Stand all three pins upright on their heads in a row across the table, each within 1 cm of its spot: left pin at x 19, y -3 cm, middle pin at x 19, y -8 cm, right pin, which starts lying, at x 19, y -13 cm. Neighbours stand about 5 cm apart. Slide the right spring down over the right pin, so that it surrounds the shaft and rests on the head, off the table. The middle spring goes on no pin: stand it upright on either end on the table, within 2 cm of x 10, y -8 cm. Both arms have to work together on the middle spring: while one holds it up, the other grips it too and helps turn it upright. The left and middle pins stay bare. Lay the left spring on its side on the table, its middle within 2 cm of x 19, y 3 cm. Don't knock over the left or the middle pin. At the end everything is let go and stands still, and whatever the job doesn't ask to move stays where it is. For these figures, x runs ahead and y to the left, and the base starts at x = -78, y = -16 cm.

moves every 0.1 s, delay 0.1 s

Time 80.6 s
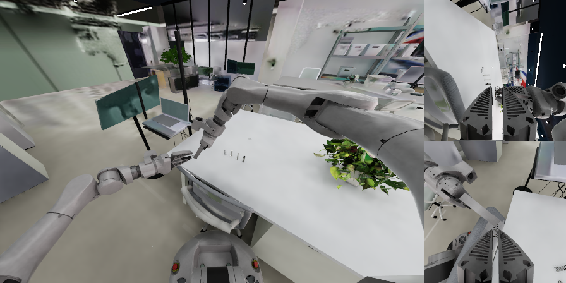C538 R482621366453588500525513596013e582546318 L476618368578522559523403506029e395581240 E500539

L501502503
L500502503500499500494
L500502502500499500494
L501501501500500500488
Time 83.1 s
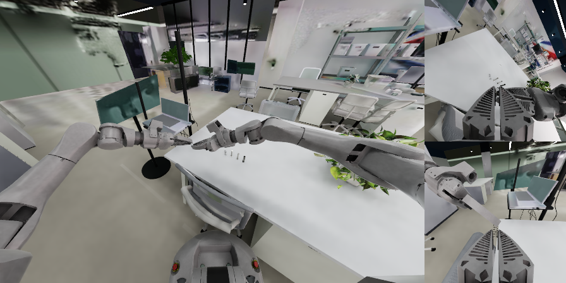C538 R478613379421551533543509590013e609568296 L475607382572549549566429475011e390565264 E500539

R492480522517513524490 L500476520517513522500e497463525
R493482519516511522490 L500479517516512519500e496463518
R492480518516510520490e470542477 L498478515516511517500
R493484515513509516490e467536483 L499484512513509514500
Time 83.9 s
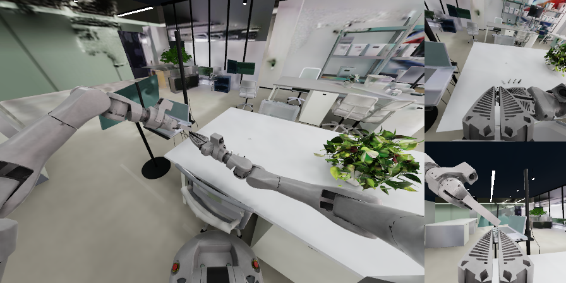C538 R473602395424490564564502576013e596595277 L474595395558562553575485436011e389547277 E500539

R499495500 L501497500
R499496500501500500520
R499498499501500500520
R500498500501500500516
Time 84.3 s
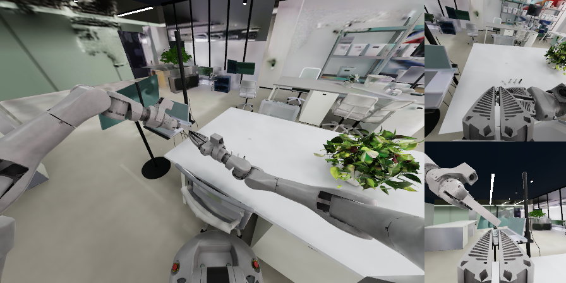C538 R473601395425487564565503576022e594596277 L474594396558562553575487435011e389544277 E500539

hold
R504500497
R508500493
R514501488
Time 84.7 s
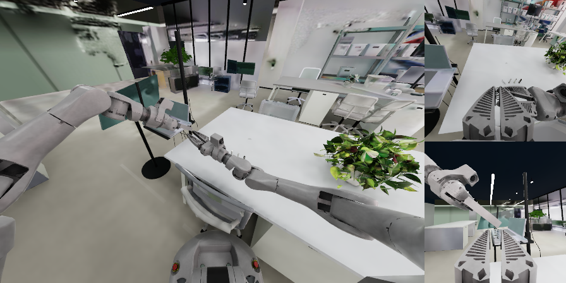C538 R473600394424487564564502576031e595596276 L474594396558562553575487435011e389544277 E500539

R519501486
R517501488 Le498493498
R513501492 Le498493498
R508501495 L496495504
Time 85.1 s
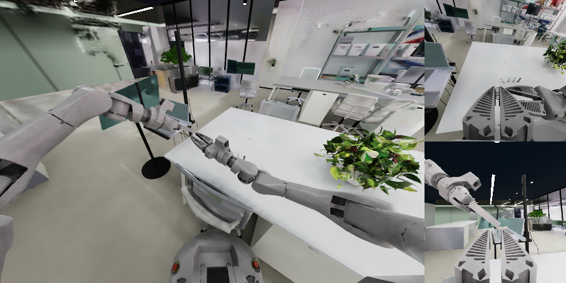C538 R479600389424487564564502576031e601595272 L475595395558563552574486434011e388543277 E500539

R506501497 L498497502
R504500498 L499498502
R503500499 L500498502
R503499500 L500498502
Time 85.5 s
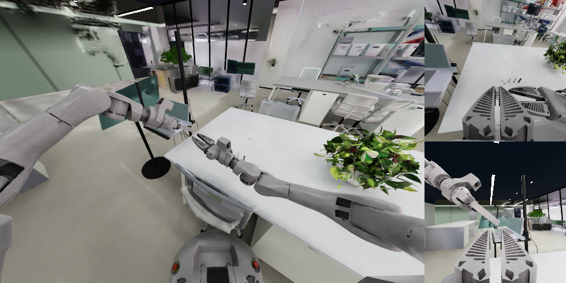C538 R480600388424487564564502576031e603594271 L474595395558562552574486434011e388542277 E500539

R502499500 L500498502
L500498501
L500499501
hold
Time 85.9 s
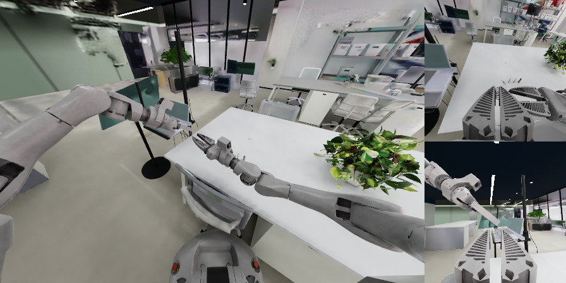C538 R481600388424487564564502576031e603594271 L474594395558562553574486434011e388542277 E500539

hold
hold
hold
R507502499499501499500 L504504500
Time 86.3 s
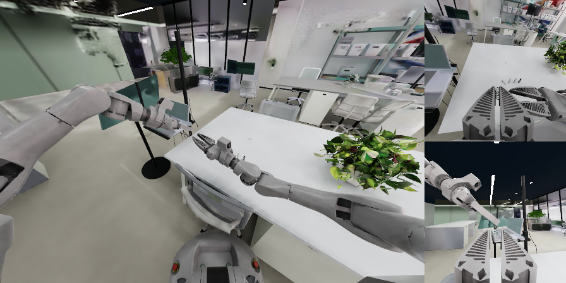C538 R481600388425487564565502576031e604594270 L474594395558562553574486434011e388543277 E500539

R513504497498502498500 L510508500501501500500
R528512493495505497500 L524520497501503501500
R540517489492507497500 L533530496501503502500
R552523484490509495500 L544538494502504501500
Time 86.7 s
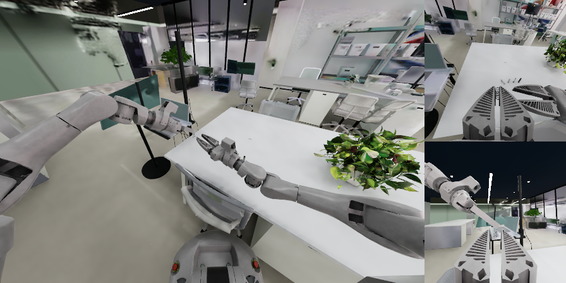C538 R489601386428491568568503573031e610591266 L480599395558562553573488433011e390546279 E500539

R561526482489511494500 L551543494502505501500
R565527480488511494500 L555546492502506501500
R565528479488511494500 L555543494502505501500
R565528480488512494500e528462468 L554544494502505501500
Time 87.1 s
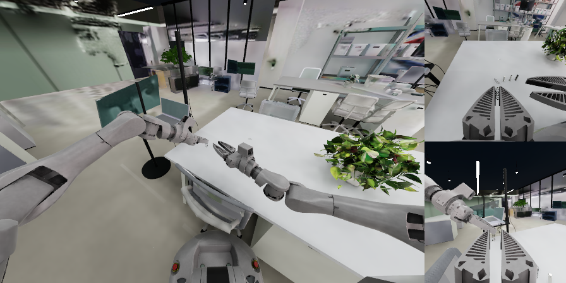C538 R510608380437504578578507562031e624581256 L497615393560562551569492428011e395555284 E500539

R565526480488512494500e524460470 L555543494502505501500
R563533474487511494500 L555543494502505501500e534533514
R564532474488511494500 L555543495502505501500e537532513
R565525478489512495500 L556545490501506500500
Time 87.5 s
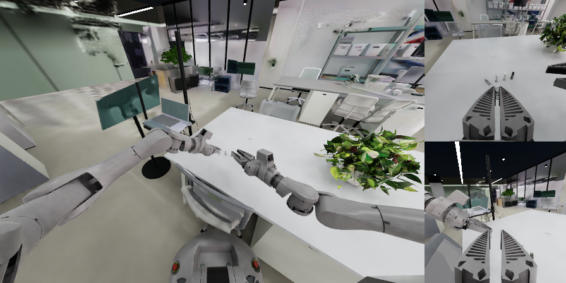C538 R537617373452521585588509547031e634564245 L517633393561562550565497424011e407567291 E500539

R571543466484514495500e503473451 L552542492502505500500
R585555458481516493500e495487428 L540536495502504500500
R600560453478519492500e489495414 L531533495501503500500
R617563449476522491500e484497407 L517525497
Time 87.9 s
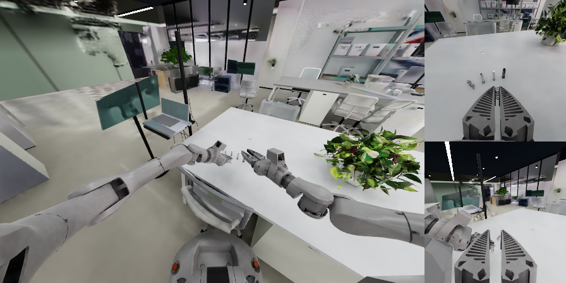C538 R551617372462525589592508537031e635560234 L538652390563561547560500420011e421576296 E500539

R632565446476525490500e482493409 L508519497
R628563445477524490500e484489423 L502513499
R604557448480519492500e487488444 L501511498
R553540463487511497500 L501507498
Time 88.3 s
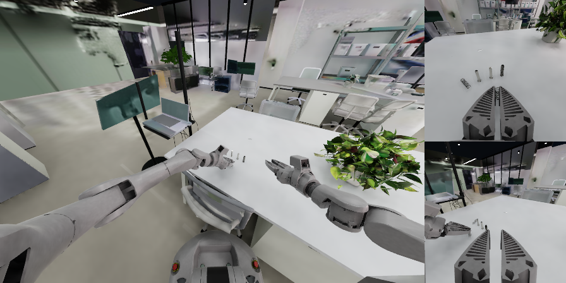C538 R589630360488546588599503512031e631560213 L541658390564561547559500419011e426579297 E500539

R526519483494506499500 L501505497
R516510492496503499500 L501504498
R511508494497502500500 L501503498
R507506495 L500502498
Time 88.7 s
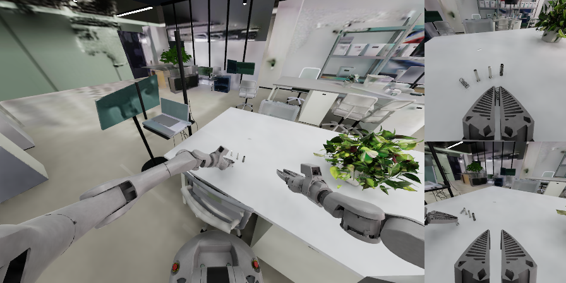C538 R600637354496553585600501504031e630558206 L541659390564561547559500419011e426579296 E500539

R505506496 L500502498
R502505497 L500502498
R501504498 L500502499
R500503498 L500502499499500501516
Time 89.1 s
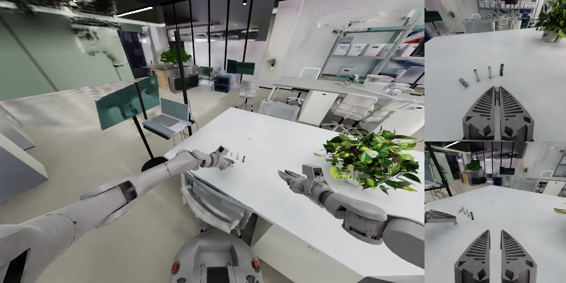C538 R602638353497553584600501504031e629558206 L541659390564561547559500419011e426579296 E500539

R500503498 L500502499499500501516
R500503498 L500501500500500500511
R500503498
R500503498
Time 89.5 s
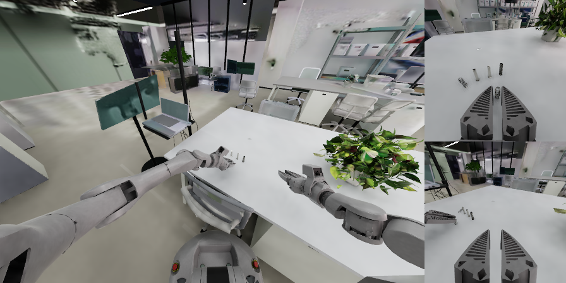C538 R602638353497553584600501504031e629558206 L542660389564561546559500419025e426579296 E500539

R500503498
R500502499
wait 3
L496495498
L493489496
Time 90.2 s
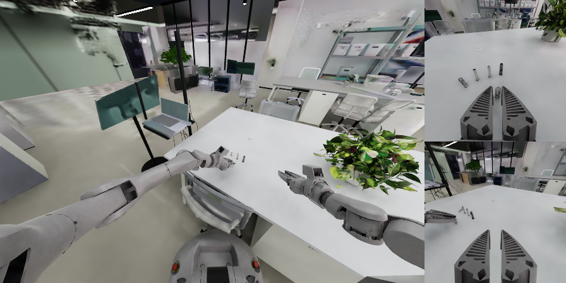C538 R602639353497554584600501503031e629558205 L541660389564561546559500419026e425579296 E500539

L484477494
L476469493
L460473509501501500500
L449479524501503499500
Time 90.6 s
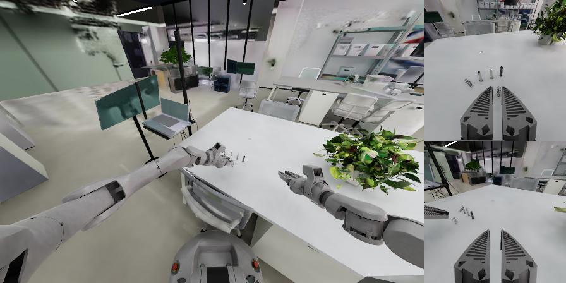C538 R602639353497554584600501503031e629558205 L534651387565561546558500419026e418576294 E500539

L443480537502502498500
L441482543503502499500
L442484543502502499505
L443483544502502498505e498485508
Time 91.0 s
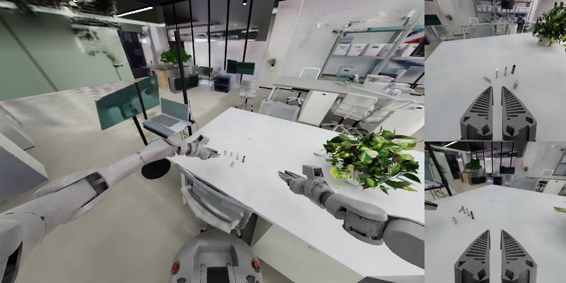C538 R602639353497554584600501503031e629558205 L512645399568559543554499416026e410567294 E500539

L452485537502501498500e503490509
L464488529502501498500
L476489521
L484491516
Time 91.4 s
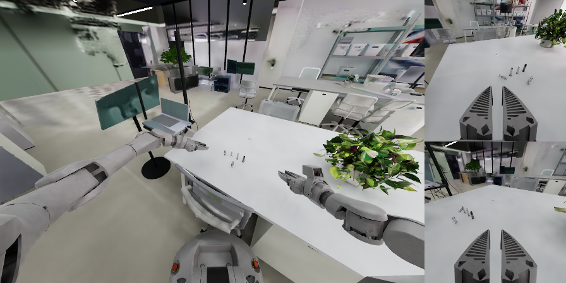C538 R602639353497554584600501503031e629558205 L494641411571556543552500415029e411563298 E500539

L491493509
L495495507
L498496504
L499496503
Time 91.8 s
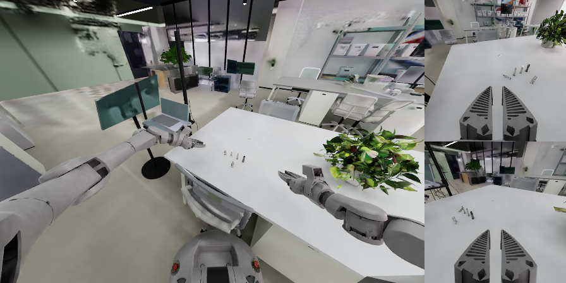C538 R602639353497554584600501503031e629558205 L490639414571556543552500415029e412561300 E500539

L500497502
L501497502
L502498501
L502498501
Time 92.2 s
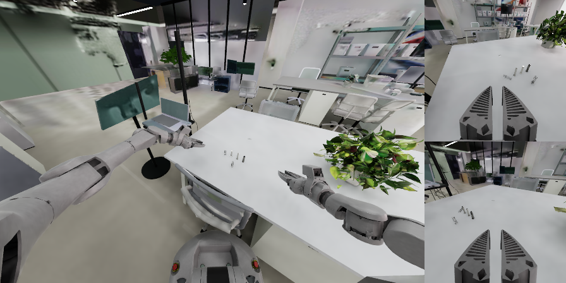C538 R602639353497554584600501503031e629558205 L489639415571556543552500415029e412560300 E500539

L501498500
L501497501
L501497501
L502498501
L502498500
L501498500
L501498501
L501498501
L501498501
L501498501
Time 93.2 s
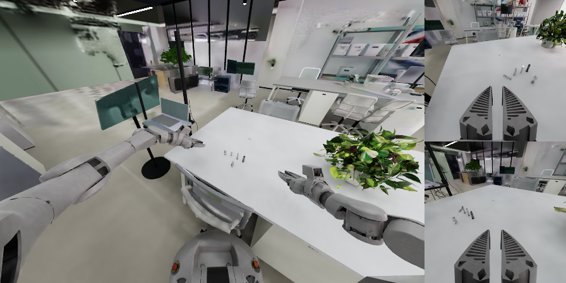C538 R602639353497554584600501503031e629558205 L489639415571556543552500415029e412560300 E500539

L501498501
L502498501
L502498500
L501498500
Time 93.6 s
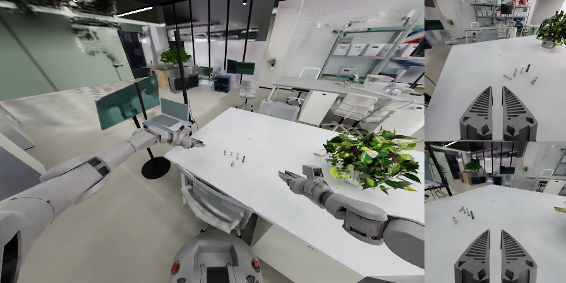C538 R602639353496554584600501503031e629558205 L489639415571556543552500415029e412560300 E500539

hold
hold
hold
hold
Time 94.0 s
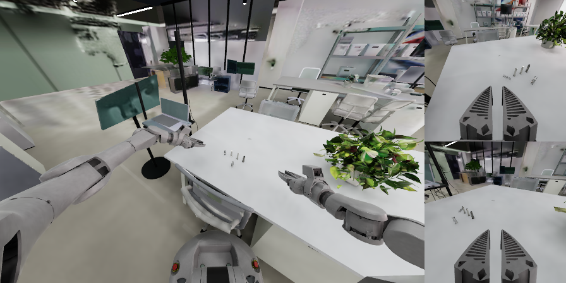C538 R602639353496554584600501503031e629558205 L490639415571556543552500415029e412560300 E500539

done
